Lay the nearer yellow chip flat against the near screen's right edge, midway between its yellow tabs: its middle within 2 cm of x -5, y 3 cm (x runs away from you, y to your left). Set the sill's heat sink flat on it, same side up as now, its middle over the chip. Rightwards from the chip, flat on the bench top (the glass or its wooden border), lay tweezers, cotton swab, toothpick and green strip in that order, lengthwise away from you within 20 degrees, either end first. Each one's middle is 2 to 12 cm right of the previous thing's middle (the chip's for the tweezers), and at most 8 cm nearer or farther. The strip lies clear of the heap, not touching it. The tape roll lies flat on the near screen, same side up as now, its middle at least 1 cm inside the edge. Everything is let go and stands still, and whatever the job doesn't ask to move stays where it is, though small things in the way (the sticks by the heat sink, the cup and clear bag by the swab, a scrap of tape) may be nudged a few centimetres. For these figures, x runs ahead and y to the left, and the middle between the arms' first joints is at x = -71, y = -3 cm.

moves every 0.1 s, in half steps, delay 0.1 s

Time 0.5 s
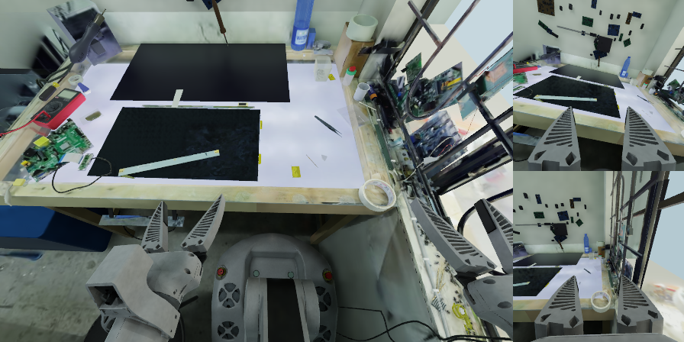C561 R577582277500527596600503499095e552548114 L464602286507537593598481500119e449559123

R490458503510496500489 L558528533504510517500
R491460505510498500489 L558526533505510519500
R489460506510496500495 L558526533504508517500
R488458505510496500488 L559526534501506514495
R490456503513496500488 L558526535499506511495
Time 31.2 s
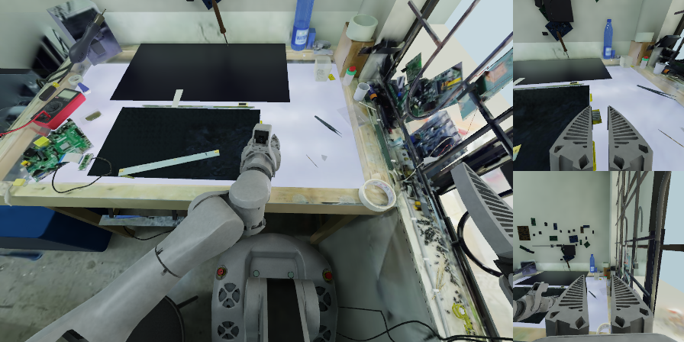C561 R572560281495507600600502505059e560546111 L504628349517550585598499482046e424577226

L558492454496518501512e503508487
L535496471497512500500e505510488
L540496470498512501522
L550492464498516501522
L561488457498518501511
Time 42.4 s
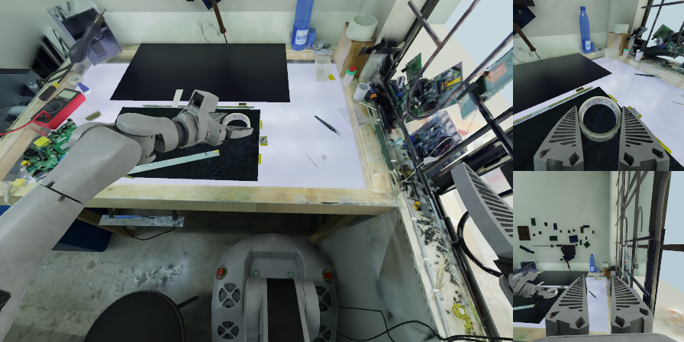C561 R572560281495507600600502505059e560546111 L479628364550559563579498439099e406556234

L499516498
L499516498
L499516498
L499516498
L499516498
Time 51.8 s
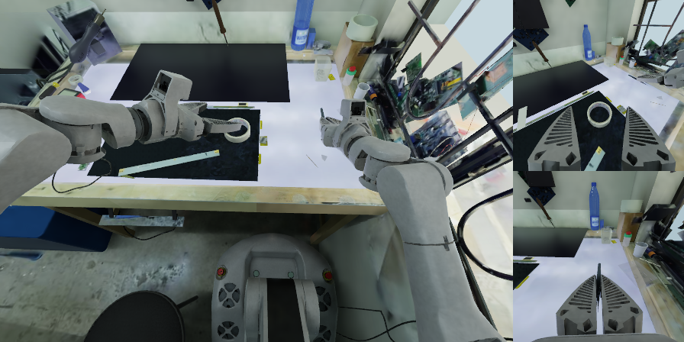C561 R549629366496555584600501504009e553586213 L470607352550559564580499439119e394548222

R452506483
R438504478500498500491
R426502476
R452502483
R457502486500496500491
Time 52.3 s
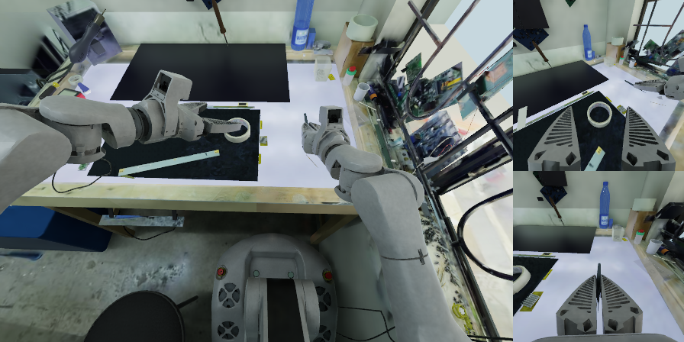C561 R536630362495555583600502505009e548586209 L470607352550559564580499439119e394548222

R459502488e497502490
R459502488
R467504488
R471504490
R475504492501498502491
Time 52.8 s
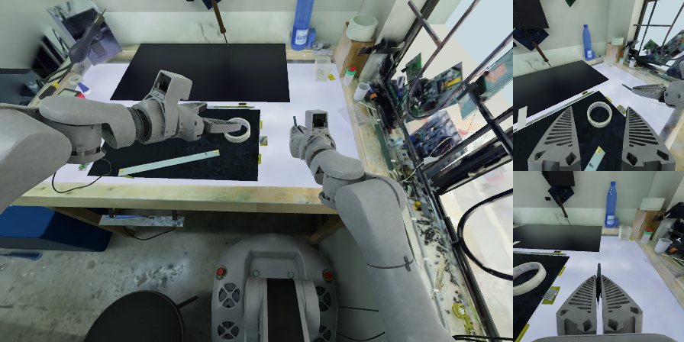C561 R527631359494555583600502506009e546586207 L470607352550559564580499439119e394548222

R485502494e509504498
R492506496e513504500
R498508501
R494508502
R491508502
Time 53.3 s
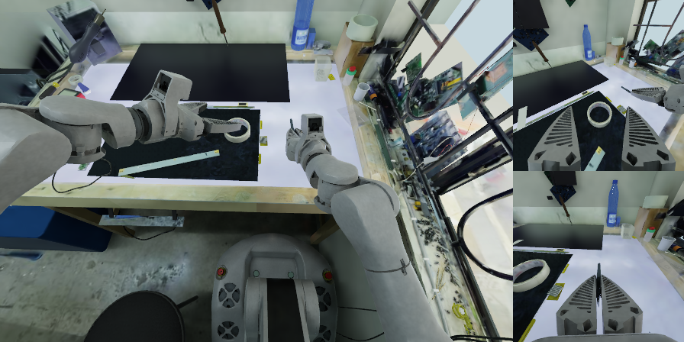C561 R526633358493555583600502507009e546587206 L470607352550559564580499439119e394548222

R493508501
R493508501
R494504499500498500514
R496502498500498500514
R493500498500498500512
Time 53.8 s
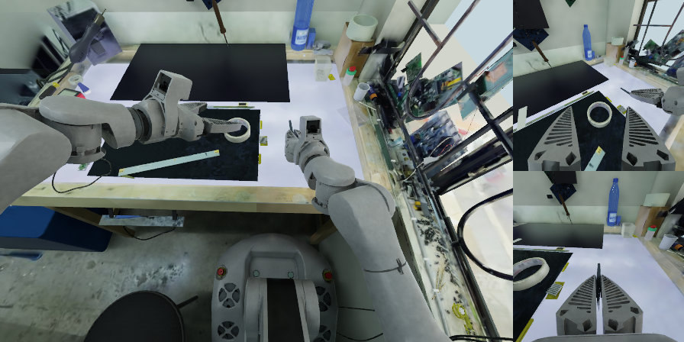C561 R526634358493555583600502507020e547587206 L470607352550559564580499439119e394548222

R493500498
R493500498
R493500498
R494502499
hold
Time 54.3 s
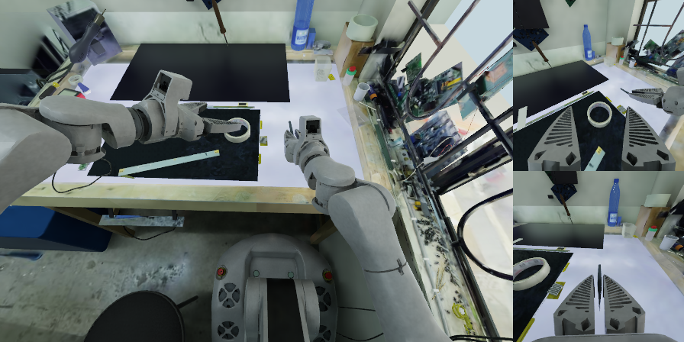C561 R525634358493555583600502507021e547587206 L470607352550559564580499439119e394548222

hold
hold
hold
R499484498500500500515
R500470497500500500515
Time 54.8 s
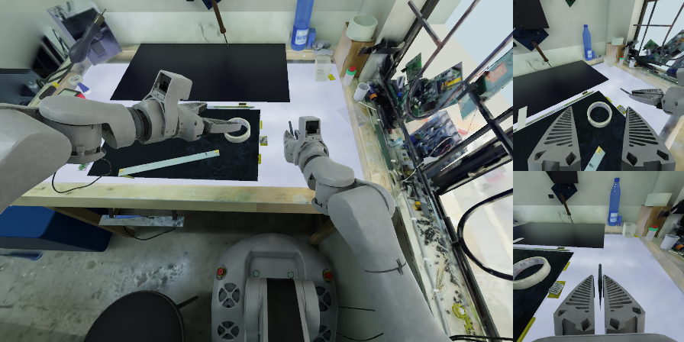C561 R525634358493555583600502508028e547587206 L470607352550559564580499439119e394548222

R502464496500502500521
R502464496500502500515
R502478499500500500508
R503490500
R504496502
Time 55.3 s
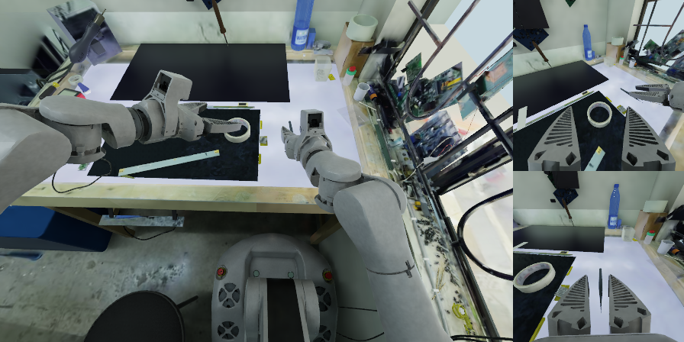C561 R525628357493555583600502508048e546587206 L470607352550559564580499439119e394548222

R503496503
hold
hold
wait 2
R520502512502504499500e502498506
R568510542502508496500e509494529
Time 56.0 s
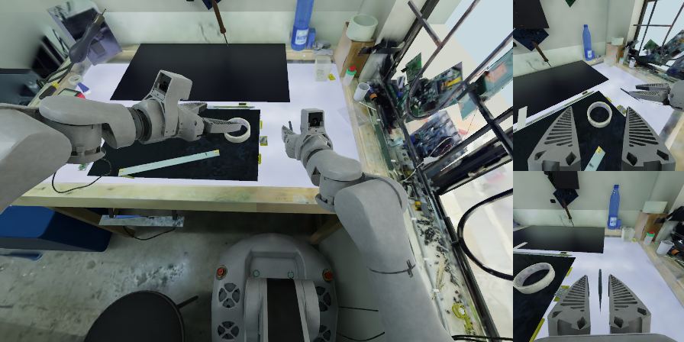C561 R526628358493555583600502507049e547586209 L470607352550559564580499439119e394548222

R633512579502516493500e520486559
R683508603502522493500e528476584
R709500608503522495500e533466597
R711492598503522497500e537456599
R691488583503520500500e538450593
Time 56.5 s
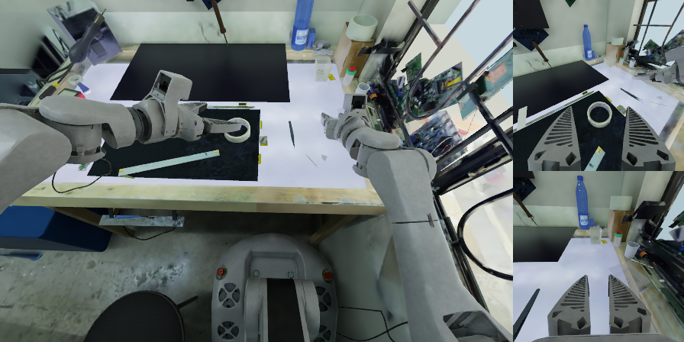C561 R572632379510555583599499489049e553580225 L470607352550559564580499439119e394548222

R658484566503516503500e535450583
R615484548503512503500e528456562
R564484530503506503500e518472537
R524488514e507488515
R509494505
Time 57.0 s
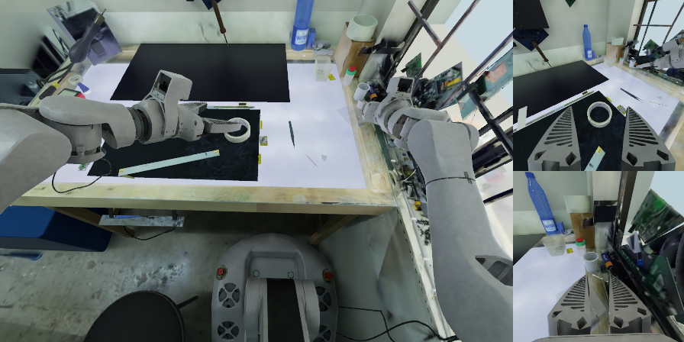C561 R596631389515555582598503480049e559572239 L470607352550559564580499439119e394548222

R504498502
R504496502
R504496502
R504496502
R504496502
hold
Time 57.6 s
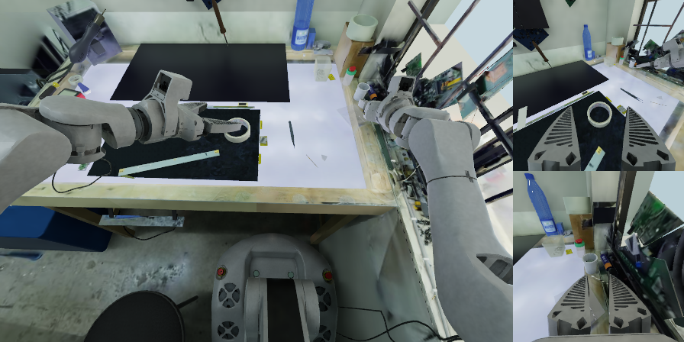C561 R597631389516555582598502480049e559571239 L470607352550559564580499439119e394548222

hold
hold
R503502503500502500488
R504504507499504498488
R502506509499504498494
R502506509
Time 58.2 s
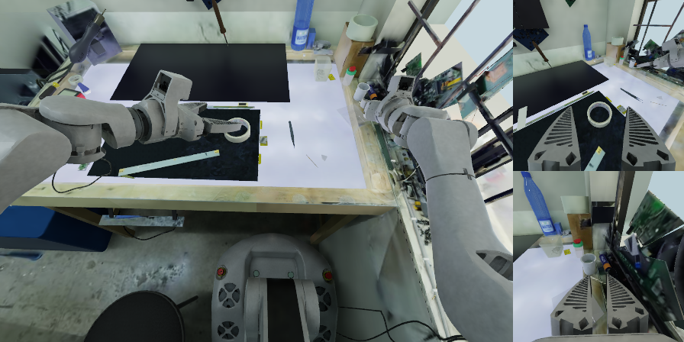C561 R597631390517555582598501478036e559570241 L470607352550559564580499439119e394548222

R504506507500504500500
R504506507
R500506510
R502506509500504500500
R506504508
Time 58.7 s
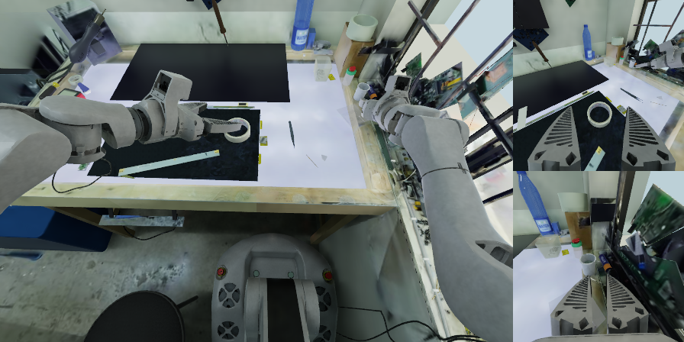C561 R599633392520555581597501476036e559567243 L470607352550559564580499439119e394548222

R499504508500504500500
R502506509
R500506510
R504506507500504500500
R504502505
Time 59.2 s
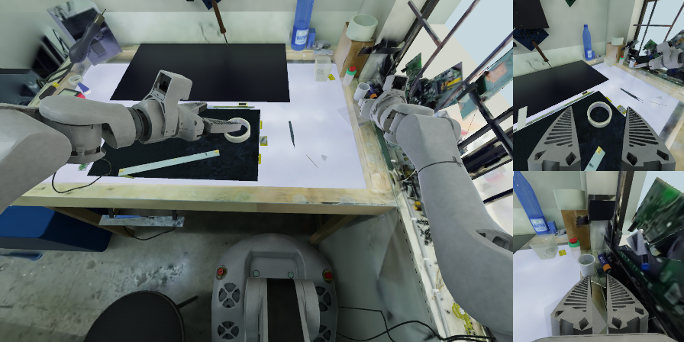C561 R600634394522555581596500473036e559564246 L470607352550559564580499439119e394548222

R497504503
R499508498
R499510496
R499510496
R498516494
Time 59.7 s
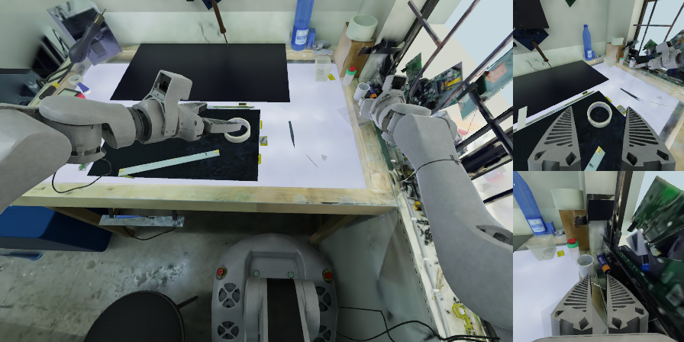C561 R599634395523554581596501473036e559563247 L470607352550559564580499439119e394548222

R499518493
R499518493
R499518493
R500500500500500500500
hold
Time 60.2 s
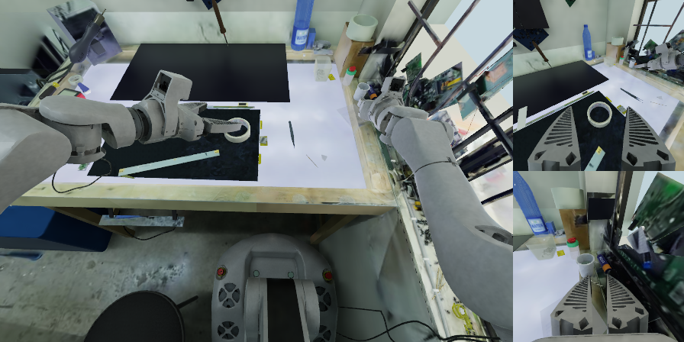C561 R599635395523554581596501473036e559563247 L470607352550559564580499439119e394548222

hold
R499504498
R497508497
R496510495
R496512495
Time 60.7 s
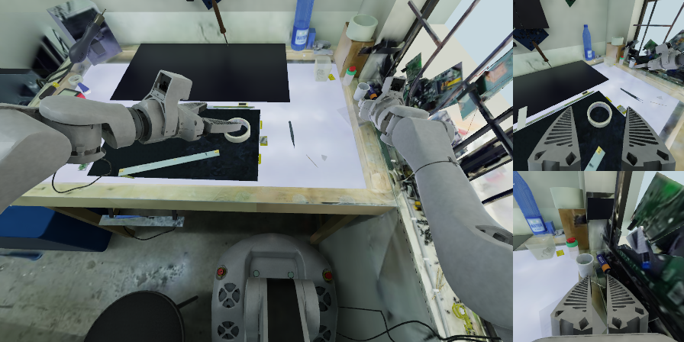C561 R600635395523554581596500473036e559563247 L470607352550559564580499439119e394548222

R495510494500500500488
R496510493500500500488
R495510494498500501471
R493510495498500501476
R493510495498500501495
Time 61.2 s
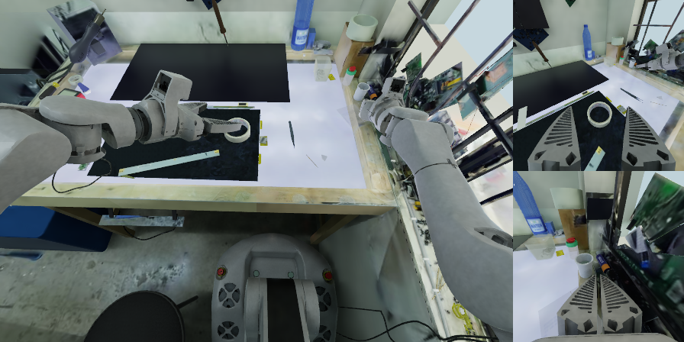C561 R600635395523553581596500472000e559564246 L470607352550559564580499439119e394548222

R496510495
R496510495
R496510495
R496510495
R496508495
R496508495
R496510495
R499508496
R499508496
R499508496
R499508496
R499508496500516500500
R499508493500532500500
R493508495498506501515
